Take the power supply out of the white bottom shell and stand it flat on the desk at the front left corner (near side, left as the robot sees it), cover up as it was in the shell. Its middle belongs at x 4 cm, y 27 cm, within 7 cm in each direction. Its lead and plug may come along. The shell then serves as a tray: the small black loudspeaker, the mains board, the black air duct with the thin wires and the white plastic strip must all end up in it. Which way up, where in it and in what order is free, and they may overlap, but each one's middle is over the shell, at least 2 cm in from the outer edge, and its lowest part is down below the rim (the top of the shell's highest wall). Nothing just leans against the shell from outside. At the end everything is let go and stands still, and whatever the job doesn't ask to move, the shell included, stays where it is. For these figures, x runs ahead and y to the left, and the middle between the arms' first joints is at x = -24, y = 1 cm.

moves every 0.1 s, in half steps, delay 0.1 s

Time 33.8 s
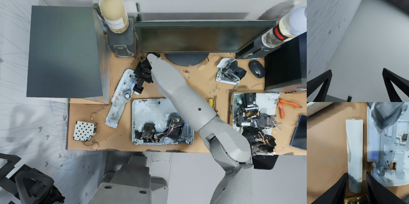C587 R490740294479597487411487544034e566666216 L426599225499427569590469469090e429674084

hold
hold
R501502498500500500483
R500504500500500500483
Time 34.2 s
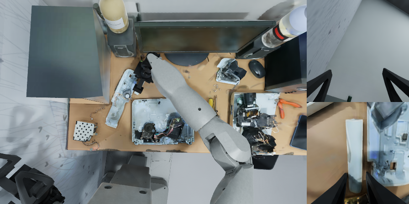C587 R490740294479597487411487544031e566666216 L426599225499427569590469469090e429674084

R501502498500500500490
R503502500500500500494
R500502500500500500494
R500502500500500500494
R501502498500500500504
R501478498
R500454497
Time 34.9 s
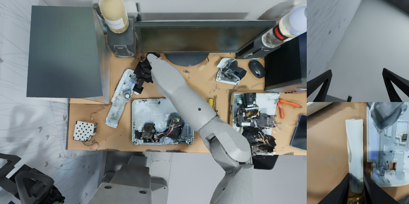C587 R490740294479597487411487544024e566666216 L426599225499427569590469469090e429674084

R501424498
R502402504502504501500
R508390491503506500500
R511390468503506500500
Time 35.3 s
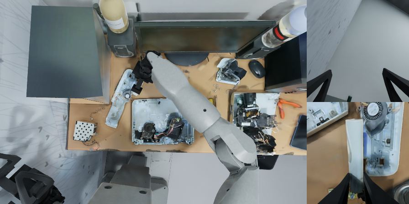C587 R489727292480597487412488546024e571663216 L426599225499427569590469469090e429674084

R519430427502506501500
R527468400
R535502378497504497500e584494435
R535514375496506499500e580494434
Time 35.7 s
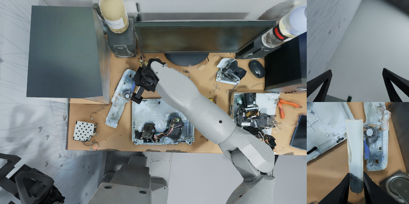C587 R492713278479597490414486549024e582660210 L426599225499427569590469469090e429674084

R531518392500506500500
R528524408500506500500
R518550432
R510568451497504500500
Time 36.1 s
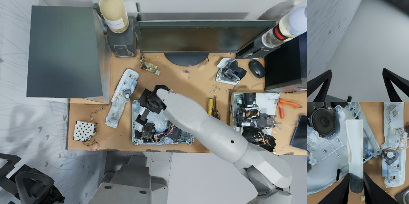C587 R497718258478597490415487552024e594661198 L426599225499427569590469469090e429674084

R505568478
R504562493500504500500
R503552500
R497542500
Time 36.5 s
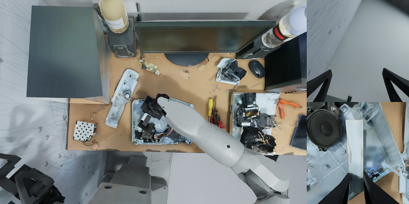C587 R498732253478597490417487554024e595665193 L426599225499427569590469469090e429674084

R494530500
R496522502
R498512499
hold
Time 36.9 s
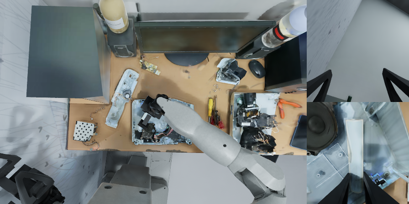C587 R498738253478597490417487554024e593666192 L426599225499427569590469469090e429674084

R497496500
R497496503
R497496503
R499496502
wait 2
R500500500500500500514
R500500500500500500511
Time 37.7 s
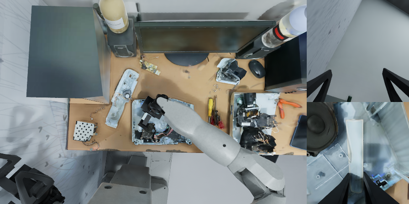C587 R498738253478597490417487554025e593667192 L426599225499427569590469469090e429674084

R500500500500500500507
hold
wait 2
R502476504
R505452507501498498500
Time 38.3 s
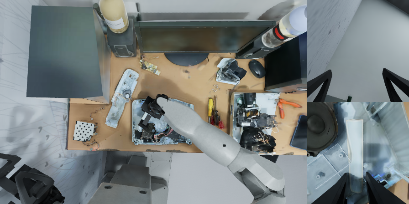C587 R498738253479597490417487554034e593666193 L426599225499427569590469469090e429674084

R502430535510490495500
R501422564516482490500
R491430600522474487500
R478442623524470487500
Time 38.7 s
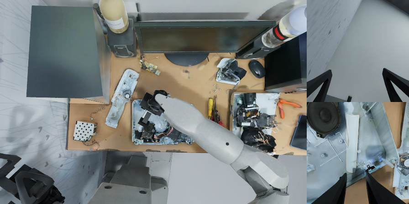C587 R498726260484598494412488545034e592662198 L426599225499427569590469469090e429674084

R471454630526468485500
R471458625523470485500
R476464616520472486500
R478466610519476487500
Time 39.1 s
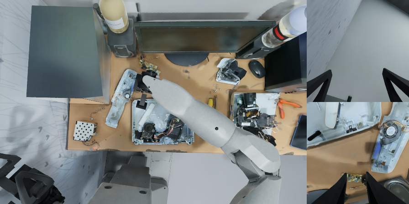C587 R494718284494600507403492524034e583657213 L426599225499427569590469469090e429674084

R480484595517478489500
R482500584516480490500
R489524556511486493500
R494542532507492495500
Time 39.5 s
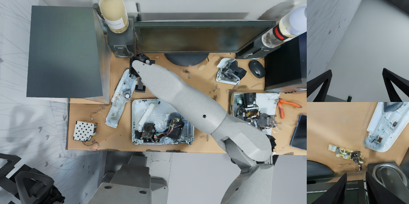C587 R491715303499598519400498508034e574653222 L426599225499427569590469469090e429674084

R500542513
R503538505
R502520501
R499508502
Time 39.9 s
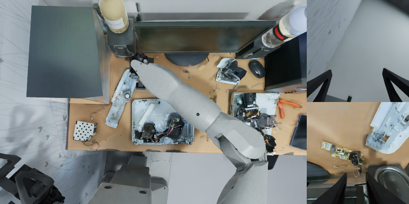C587 R491722306501598521400499506034e571655223 L426599225499427569590469469090e429674084

hold
hold
hold
hold
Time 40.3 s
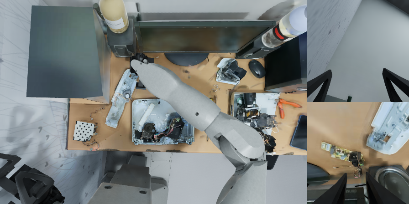C587 R491722306501598521400499506034e570655223 L426599225499427569590469469090e429674084

hold
R503518497500498500513
R504534495500498500513
R504546495498500499509
R503546500
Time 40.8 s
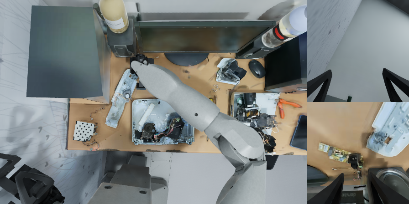C587 R491726306500598522400499505045e570656223 L426599225499427569590469469090e429674084

R499536504
R497522503
R500516503
R502516504
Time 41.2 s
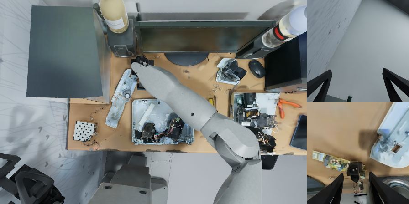C587 R491732307500598521400499505045e568658222 L426599225499427569590469469090e429674084

R500518503
R499518502
R499518502
R500516503
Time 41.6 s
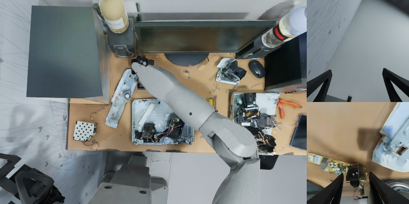C587 R491735308500598521400499505045e567659222 L426599225499427569590469469090e429674084

R502512501
R500506500
hold
hold
